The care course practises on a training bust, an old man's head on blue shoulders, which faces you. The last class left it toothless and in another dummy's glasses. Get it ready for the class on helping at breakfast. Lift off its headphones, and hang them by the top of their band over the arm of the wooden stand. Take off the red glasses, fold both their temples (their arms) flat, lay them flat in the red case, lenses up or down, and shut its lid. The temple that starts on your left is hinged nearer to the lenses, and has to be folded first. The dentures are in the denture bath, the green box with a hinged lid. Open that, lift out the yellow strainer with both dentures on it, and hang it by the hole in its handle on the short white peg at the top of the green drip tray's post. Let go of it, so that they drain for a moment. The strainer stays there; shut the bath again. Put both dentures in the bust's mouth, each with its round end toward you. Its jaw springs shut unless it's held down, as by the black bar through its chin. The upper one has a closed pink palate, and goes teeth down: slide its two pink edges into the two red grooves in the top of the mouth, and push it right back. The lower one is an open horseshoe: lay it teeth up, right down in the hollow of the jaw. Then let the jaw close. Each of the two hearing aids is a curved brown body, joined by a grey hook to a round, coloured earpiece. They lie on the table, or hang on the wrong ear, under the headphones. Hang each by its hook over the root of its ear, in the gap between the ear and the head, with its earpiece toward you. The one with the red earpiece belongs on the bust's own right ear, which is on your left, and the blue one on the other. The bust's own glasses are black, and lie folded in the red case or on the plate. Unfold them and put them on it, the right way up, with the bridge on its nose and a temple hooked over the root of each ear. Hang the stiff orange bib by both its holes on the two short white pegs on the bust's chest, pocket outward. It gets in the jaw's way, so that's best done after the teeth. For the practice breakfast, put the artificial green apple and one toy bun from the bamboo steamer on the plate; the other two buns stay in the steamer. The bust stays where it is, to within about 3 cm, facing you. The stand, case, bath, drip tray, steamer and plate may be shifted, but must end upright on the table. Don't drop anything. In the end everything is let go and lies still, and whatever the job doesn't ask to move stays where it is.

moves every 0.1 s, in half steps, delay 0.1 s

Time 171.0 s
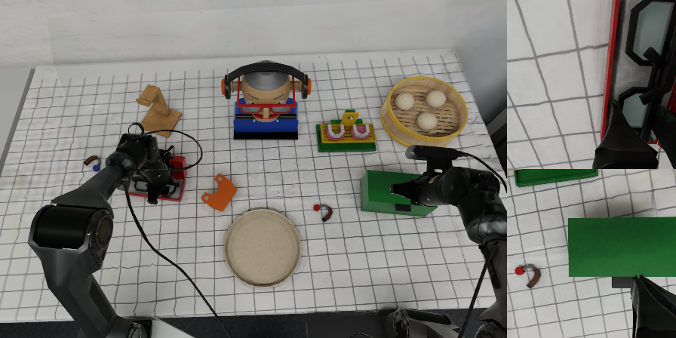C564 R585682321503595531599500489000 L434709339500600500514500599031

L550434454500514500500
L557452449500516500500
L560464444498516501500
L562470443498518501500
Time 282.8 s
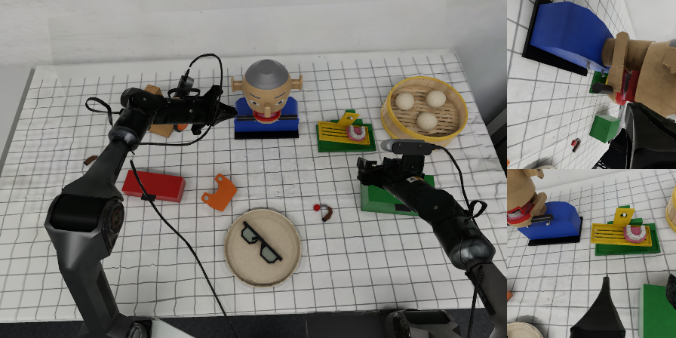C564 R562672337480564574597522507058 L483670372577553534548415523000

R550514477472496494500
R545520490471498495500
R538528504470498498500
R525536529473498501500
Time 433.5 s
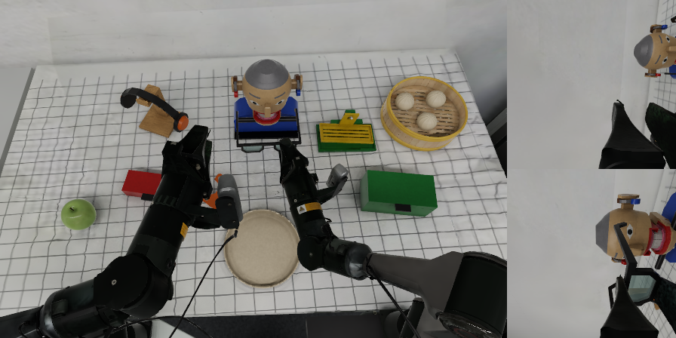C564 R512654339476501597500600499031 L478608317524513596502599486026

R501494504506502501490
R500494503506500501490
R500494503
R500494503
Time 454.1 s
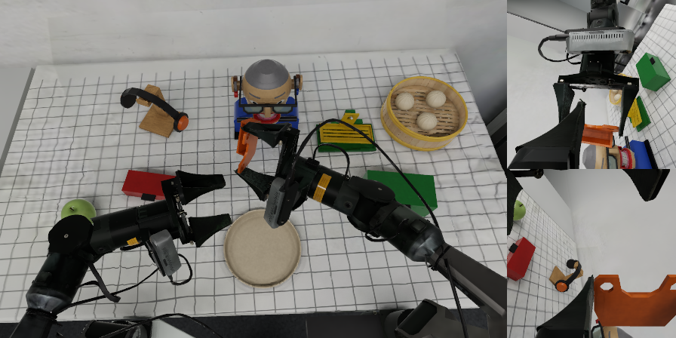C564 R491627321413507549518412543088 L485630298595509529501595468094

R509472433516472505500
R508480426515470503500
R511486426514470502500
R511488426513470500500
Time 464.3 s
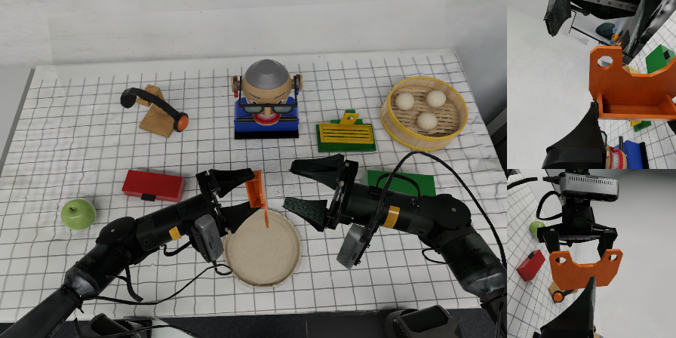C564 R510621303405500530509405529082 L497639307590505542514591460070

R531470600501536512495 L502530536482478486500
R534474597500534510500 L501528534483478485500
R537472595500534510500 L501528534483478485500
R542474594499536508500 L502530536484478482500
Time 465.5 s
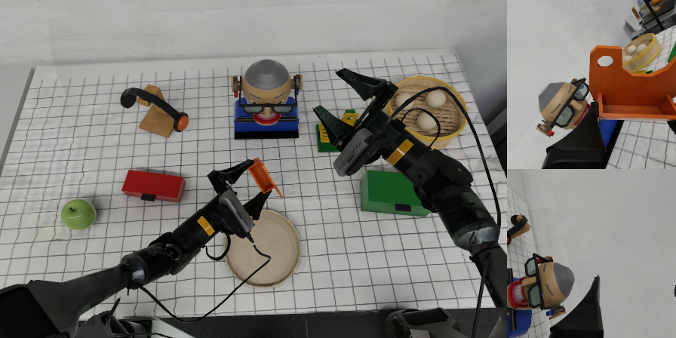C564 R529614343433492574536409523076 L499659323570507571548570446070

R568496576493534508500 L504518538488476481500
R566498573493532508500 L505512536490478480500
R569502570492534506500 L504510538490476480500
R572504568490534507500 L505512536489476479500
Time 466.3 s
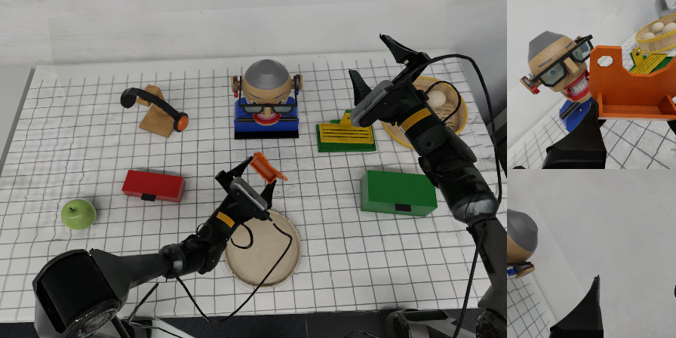C564 R548615362460496592549414517076 L500672333552514584568553449070

R576518553488532507500 L505514536489476479500
R579520550486532508500 L505516536489476479500
R574520547488530507500 L504514535490476480500
R577524544486530508500 L505516536488476481500
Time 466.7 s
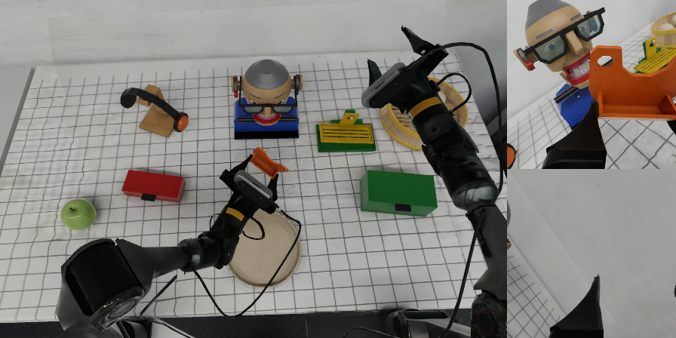C564 R559619370476501597555418514076 L501678338542519589578543454070

R580528542483530508500 L504520538487474480500
R574526537485526507500 L504520535488476481500
R574530534483526508500 L506526534485478481500
R576536533483528511500 L507528535483476481500
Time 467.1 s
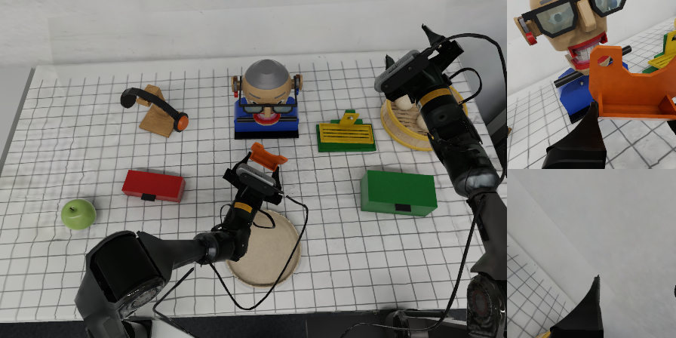C564 R573624377493510599561421512076 L501684344529523593588532464070

R569534528484526512500 L509524531484478482500
R572538525483526511500 L508526534484478482500
R574542524480526510500 L507530535484476482500
R566538520482524509500 L507526532486480485500
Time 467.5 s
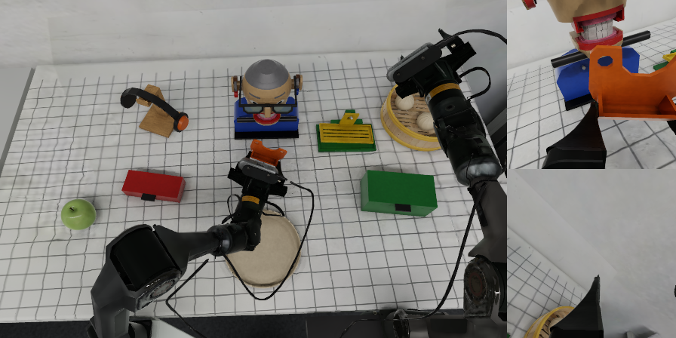C564 R582630381504518598567426510076 L501689349521530593593522472070

R565544516480522510500 L506528534486478485500
R568548513480524513500 L504532538483476485500
R560544512483520513500 L501526534486478485500
R560548509480520513500 L501528537485476487500
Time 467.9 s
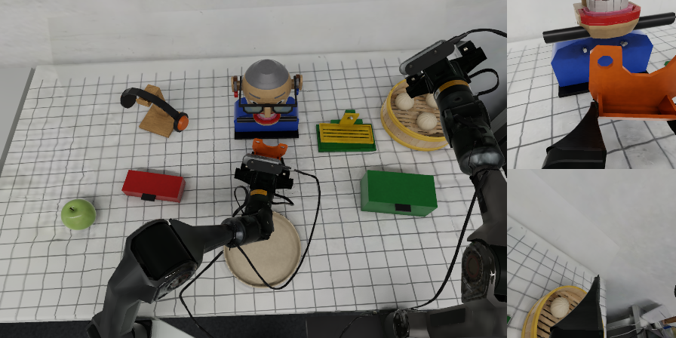C564 R594638383517531594573433509076 L503697354511539592598511483070

R560554507478520514500 L499532541483474485500
R551546504480518513500 L500526536486478488500
R550552502478518514500 L498518547490484490500
R551558501475518517500 L498508560494488492500
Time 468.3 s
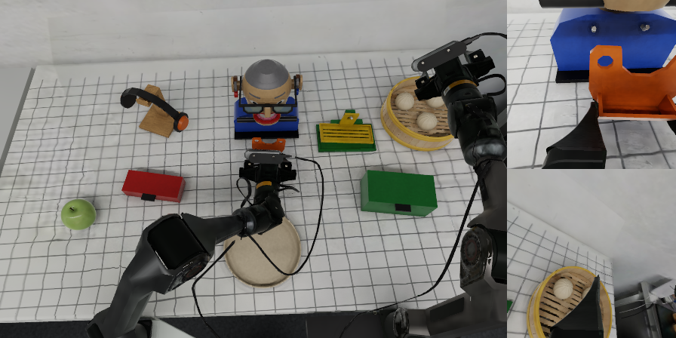C564 R603646384524542588579439508076 L504702359503546589600503494070

R543548500480514513500 L497500555496492495500
R540556497478514517500 L497494535
R541562494476516521500 L498492517
R532548496479512516500 L502490509
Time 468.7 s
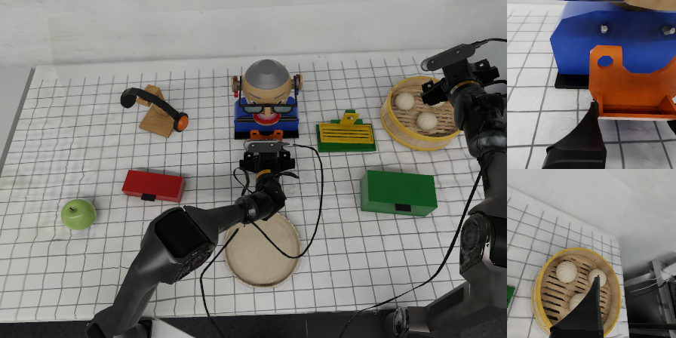C564 R610655383527554580585447507076 L503705366500549587600501500070

R528554491477510520500 L502490506
R529562488475510524500 L502488506
R527572486472512529500 L500488507
R523576485470512533500 L500490507
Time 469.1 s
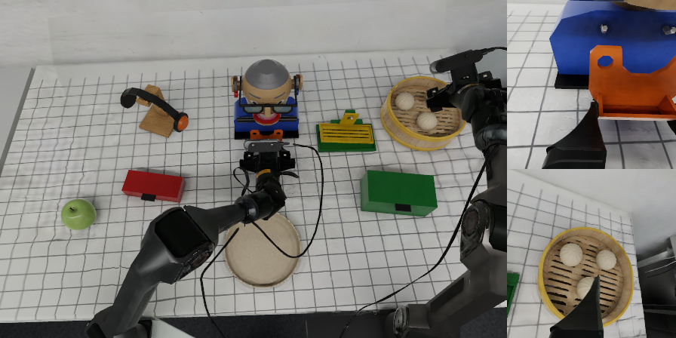C564 R616666381525569568592461505076 L503705366499549587600501500070

R514574482471508535500 L501492504
R508570481472506536500 L500494503
R503544488484502525500
R499540488484500525500
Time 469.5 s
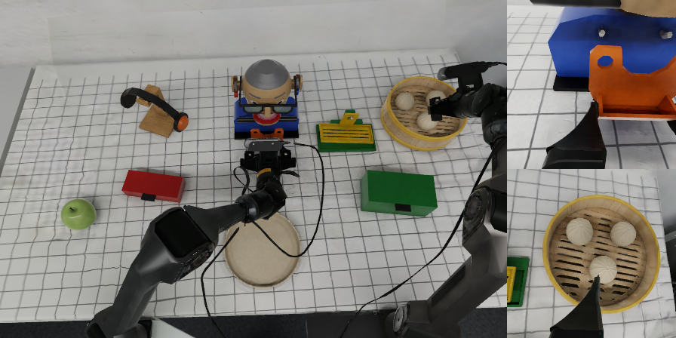C564 R619678377515582555598480503076 L504704367500549587600501500070

R495536491487498525500
R495532491487498525500
R496530498491496517500
R496524505495496509500
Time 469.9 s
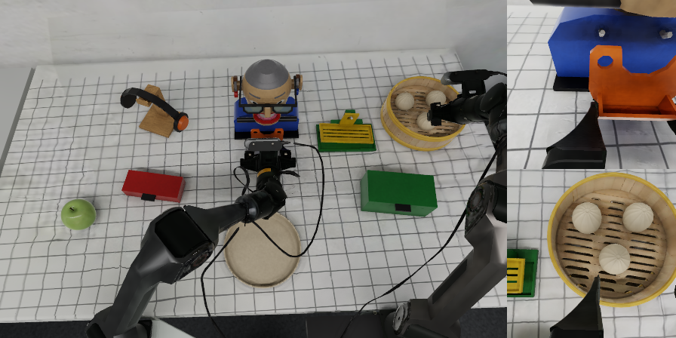C564 R619684375504588548600494502076 L504704367500549587600501500070

R495520509498496504500
R496518511498496504500
R497516510
R499514511
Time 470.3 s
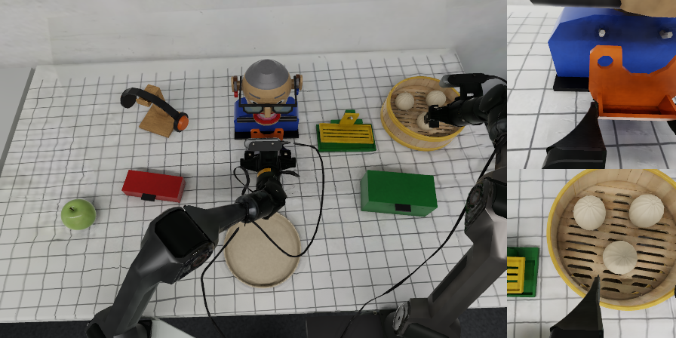C564 R618688376501589546600498502076 L504704367500549587600500500070

R497514510500496503500
R499510511
R497504510
R499500508
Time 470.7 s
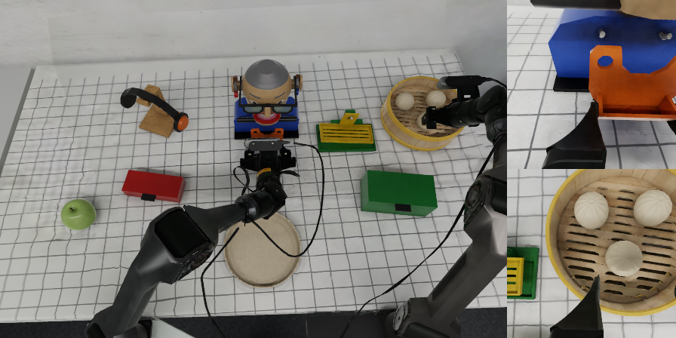C564 R618691377499589545600499503076 L504704367500549587600500500070

R500498507
R499496506
R499496506
R499498506
R499498506
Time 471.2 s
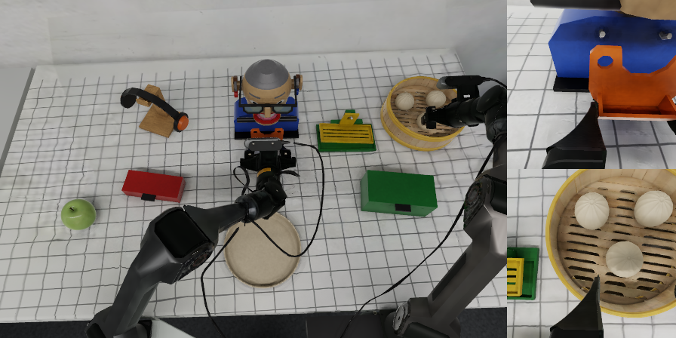C564 R618691377499589545600499503076 L504704367500549587600500500070

hold
hold
hold
hold
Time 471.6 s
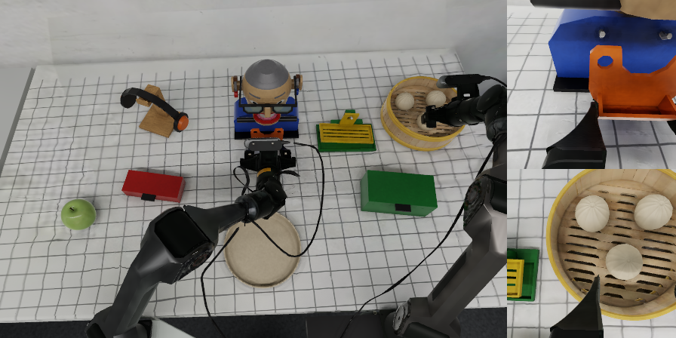C564 R618691378499589546600499504076 L504704367500549587600500500070

hold
L500500510
L501500517
L500498523
L499506516
L500512513
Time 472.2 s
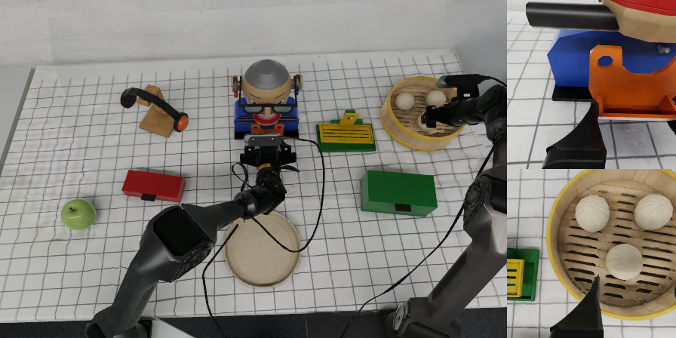C564 R618691378499589546600499504076 L504702370500548588600500500070

L500516513
L501514514
L499514516
L499514511
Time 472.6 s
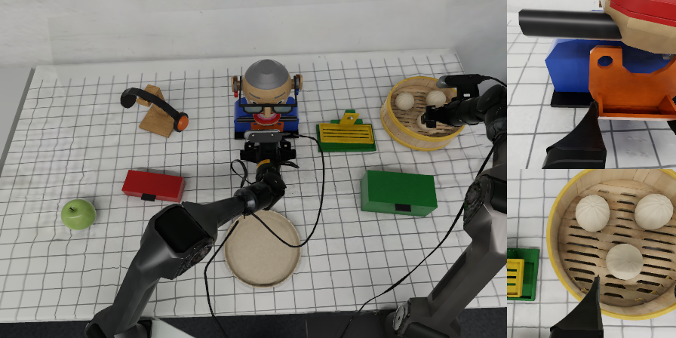C564 R618691378499589546600499504076 L504702372500548588600500500070

L499514506
L500514500
L500514500
L500514500
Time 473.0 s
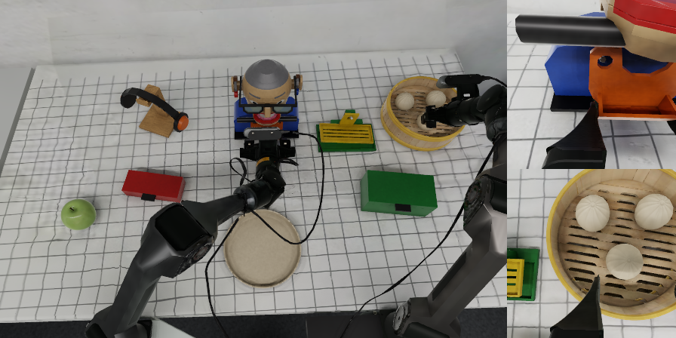C564 R618691378499589546600499504076 L503702373500548588600500500070

L502514499
L500512497
L499506498
hold
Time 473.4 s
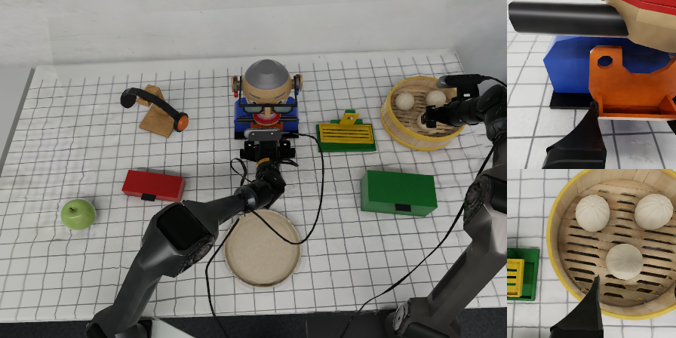C564 R618691378499589546600499504076 L503703373500549587600500500070

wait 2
L499502506502502499500
L500504513
L499504511
L499502516
L501498517
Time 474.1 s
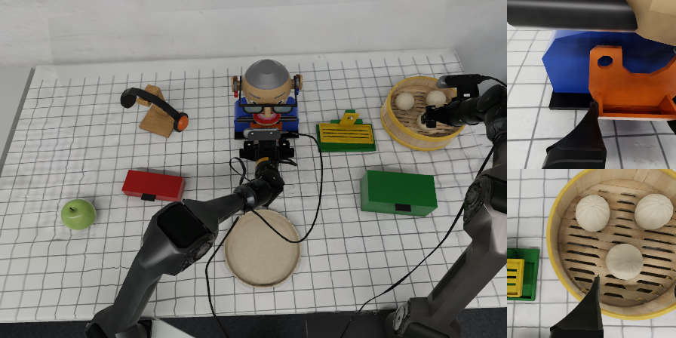C564 R618691378499589546600499504076 L503705374500549587600500499070

L502496516
L501498517
L497504520
L497506515
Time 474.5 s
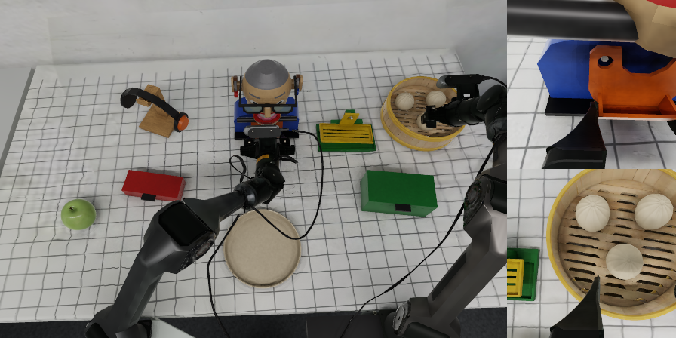C564 R618691378499589546600499504076 L504704377501548588600499499070

L499504508
hold
hold
hold
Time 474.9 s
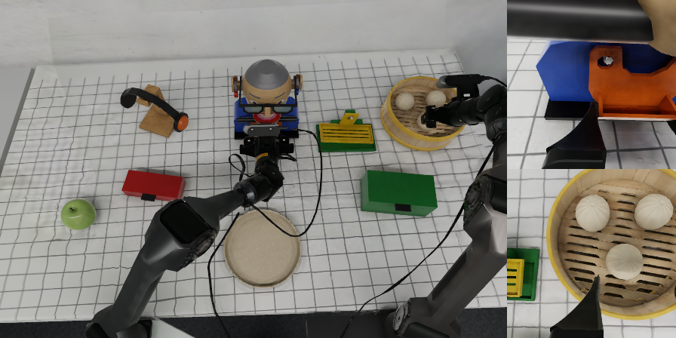C564 R618691378499589546600499504076 L503705378501548587600499499070

L501498502501500502525
L501498502500500500525
L500498500500500500514
hold
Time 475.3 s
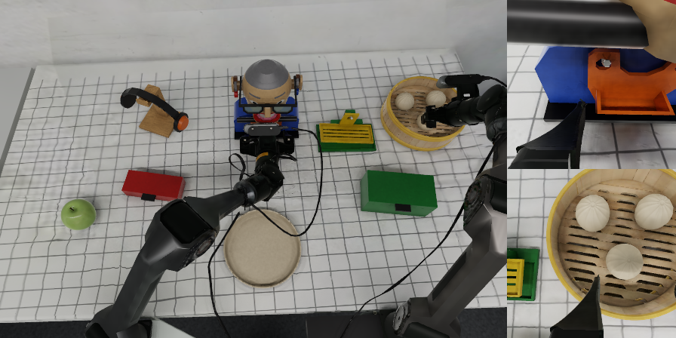C564 R618691378499589546600499504076 L503705378501548588600500499093

hold
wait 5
L499492483
L499482463
L493460442
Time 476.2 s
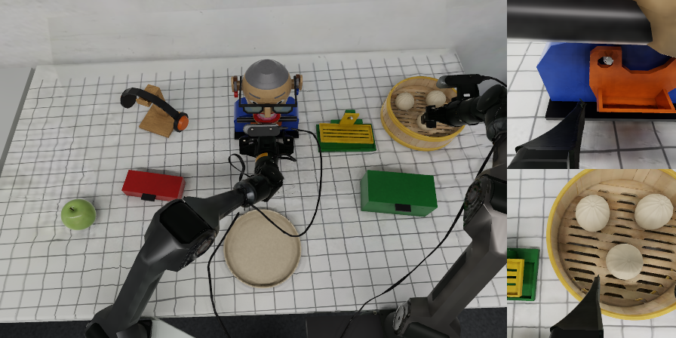C564 R618691378499589546600499504076 L503705377501549587600500499094

L496438425500500500500
L472442431498504504506
L446460443493508508506
L430478455491510512500
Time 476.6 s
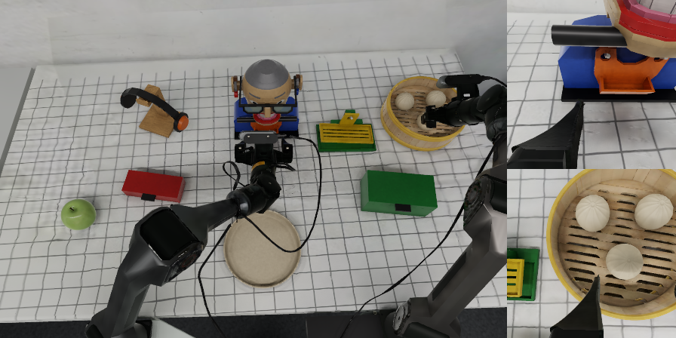C564 R618691378499589546600499504076 L500697366502551586600501498098

L426486463488514514500
L423488468488516514500
L423488468488516514500
L449490479492512509500
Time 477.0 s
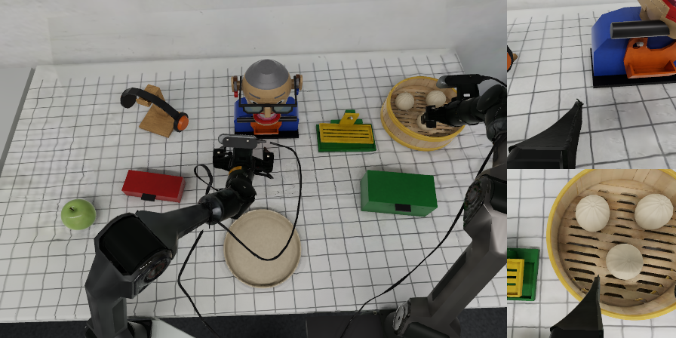C564 R618691378499589546600499504076 L489695360503557582600506493099

L449486483495514509500
L439482486495518509500
L435480484493520510500
L430474488496522511500
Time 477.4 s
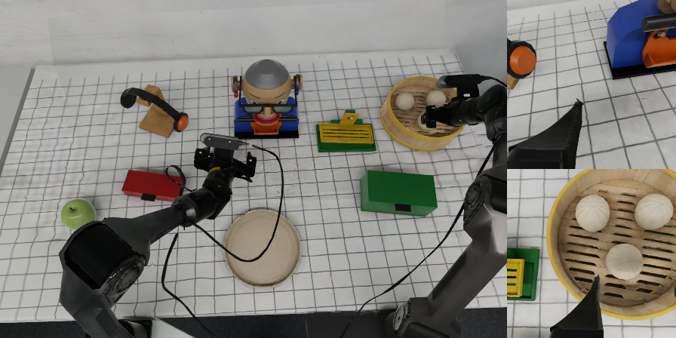C564 R618691378499589546600499504076 L476693357506561579598510485099

L429468489499524508500
L440470491500522507500
L439472486500524507500
L435472484500526510500
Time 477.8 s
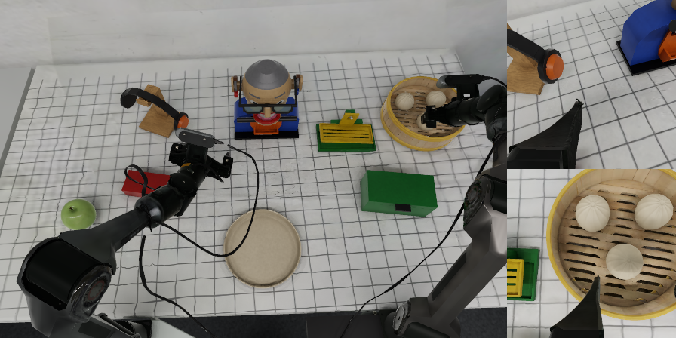C564 R618691378499589546600499504076 L464688356512563577596513475099

L444476483499524508500
L442486474494522512500
L435496464491520515500
L430500458488520517500
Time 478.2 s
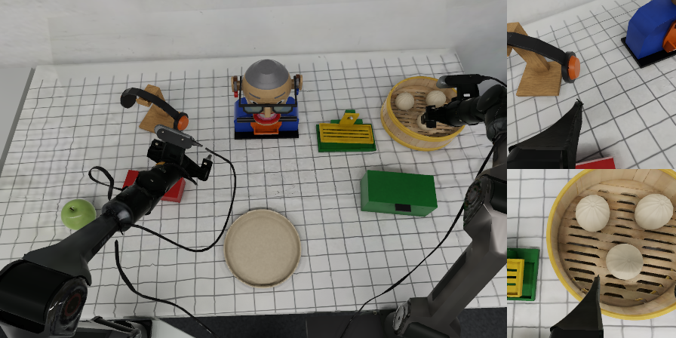C564 R618691378499589546600499504076 L453684353518564574592516463099

L429506451483516518500
L430512445481510517500
L429518444479508519500
L451514459484504512500
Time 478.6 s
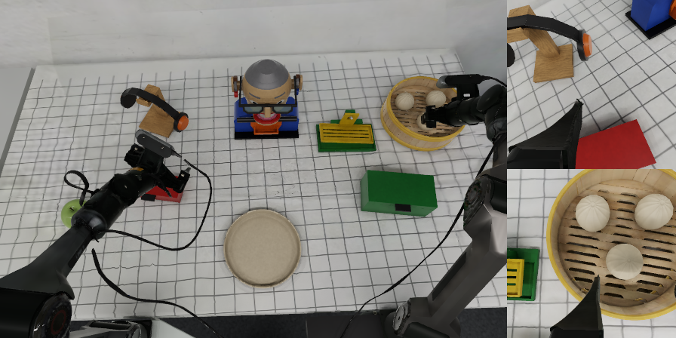C564 R618691378499589546600499504076 L441684345518572567586522454099

L450514461484502512500
L442514457485500514500
L430516448482500516500
L450514461487502513500
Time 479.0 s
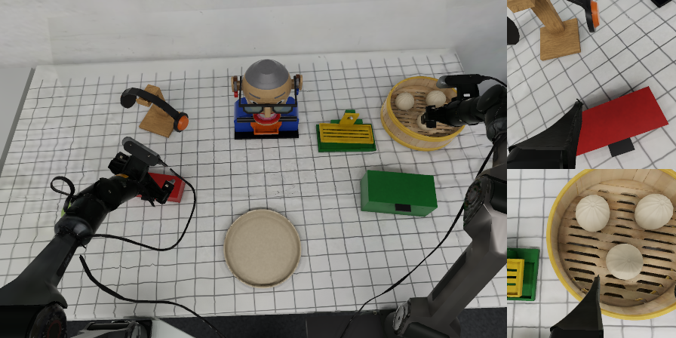C564 R618691378499589546600499504076 L432686339513578561584524451099

L450512461486502511500
L440510458485504514500
L428510452482504516500
L449508463485504514500
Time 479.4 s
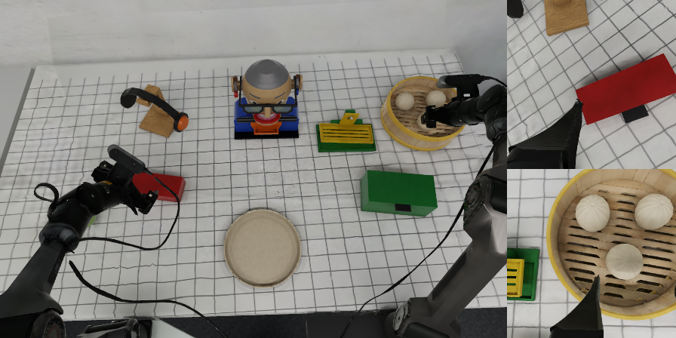C564 R618691378499589546600499504076 L422687332508584554582525449099

L449506463487506513500
L439502463487506513500
L426498459484508515500
L447496470489508511500
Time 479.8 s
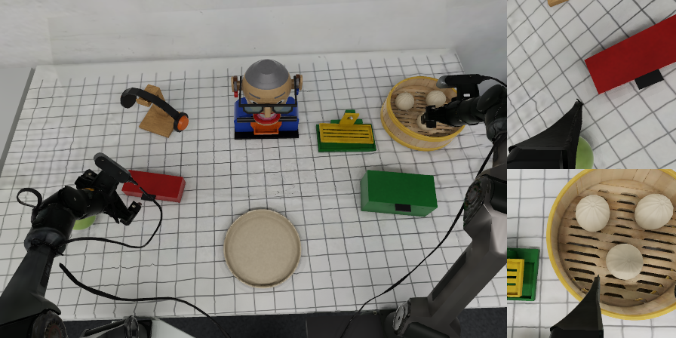C564 R618691378499589546600499504076 L412689326503588547580526445099

L445494474490510513500
L435492474490512513500
L421492470487512513500
L442496477490510510500
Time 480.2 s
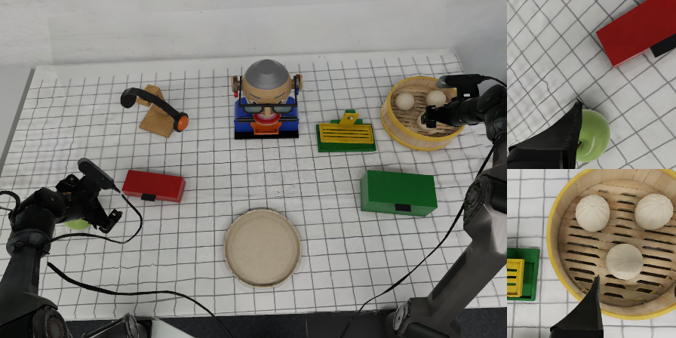C564 R618691378499589546600499504076 L402688321500591541576527441099

L443500475487510510500
L442502477487510510500
L439500476486510508500
L446500479488512507500
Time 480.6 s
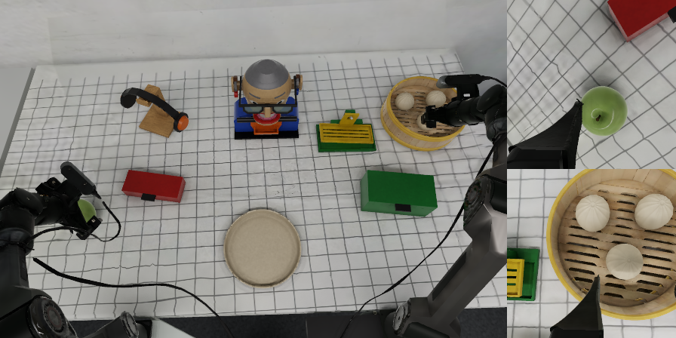C564 R618691378499589546600499504076 L392687317497593536571528436099

L459502483489510506500
L470510490494508505500
L479518496495504504500
L482520499494502502500
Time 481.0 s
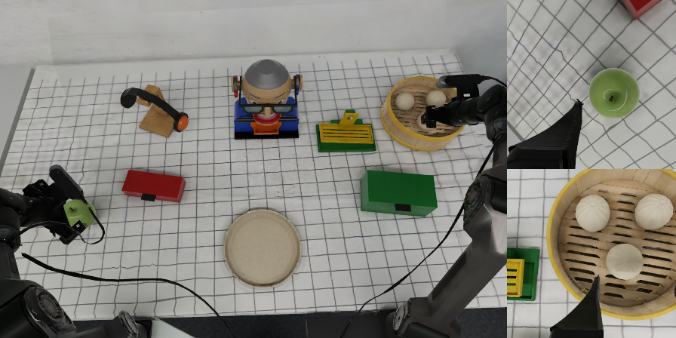C564 R618691378499589546600499504076 L386687315495594533567528432099

L486520501
L482518503497502502500
L481516505
L479516506499502506500
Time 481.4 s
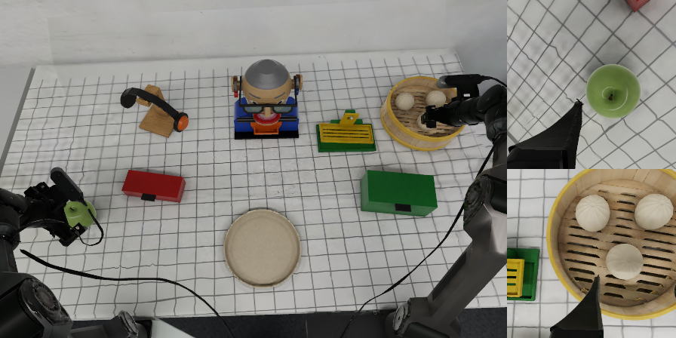C564 R618691378499589546600499504076 L384690314496595530567525430099

L484512505
L488508504
L491506502
L493506500
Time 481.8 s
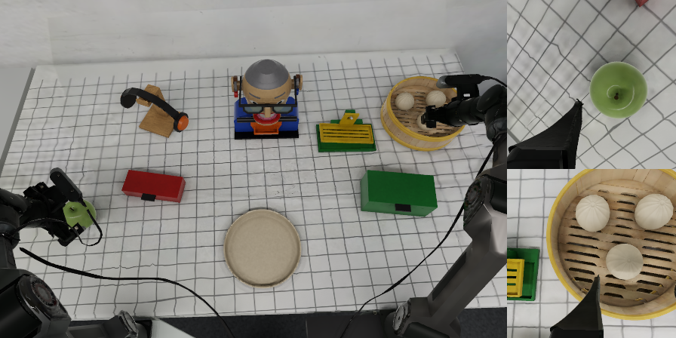C564 R618691378499589546600499504076 L383691315495595531566526430099

L493506500
L496504501
L497504500
L498502501
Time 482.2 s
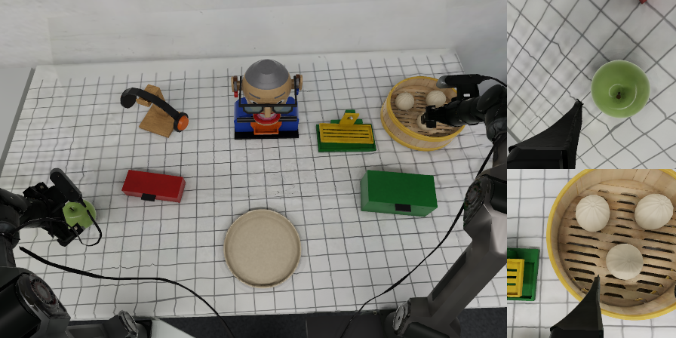C564 R618691378499589546600499504076 L382692315494595530566526430099

hold
hold
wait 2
L498524507
L495544514
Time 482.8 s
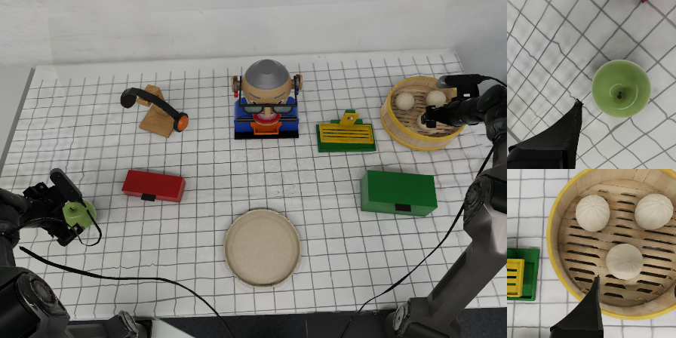C564 R618691378499589546600499504076 L381692315494595530566526430099

L494550515
L497546515
L501538514
L504532515
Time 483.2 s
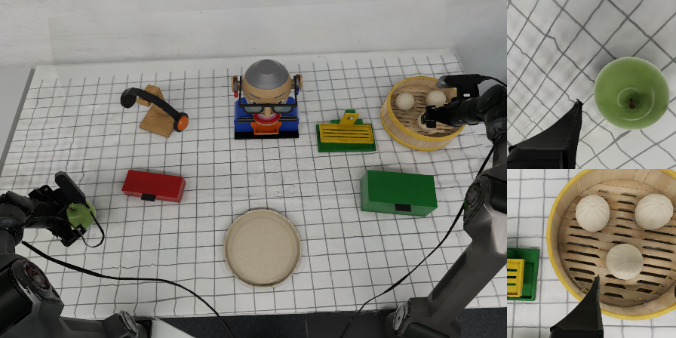C564 R618691378499589546600499504076 L379700316493595529566526430099

L507526512
L507518510
L509514508
L509516508
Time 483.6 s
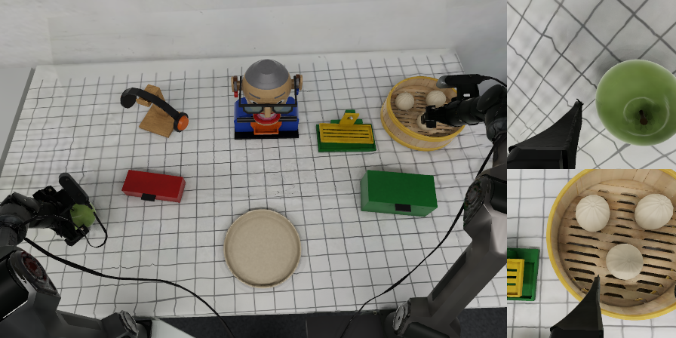C564 R618691378499589546600499504076 L379704318493595530566527430099

L509518508
L507518510
L509516508
L509510505
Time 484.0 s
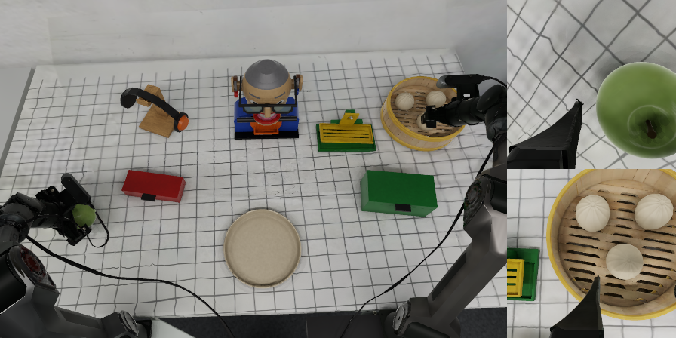C564 R618691378499589546600499504076 L378706319493595530566527430099

L508504504
L510502503
L510502503
L510502503
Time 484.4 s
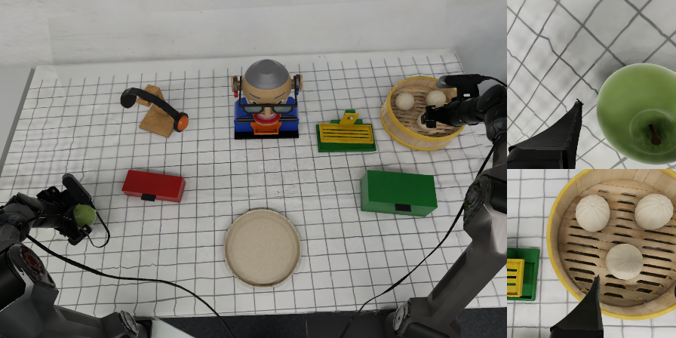C564 R618691378499589546600499504076 L378707319493595530566527430099

L507502502
L506500501
hold
hold
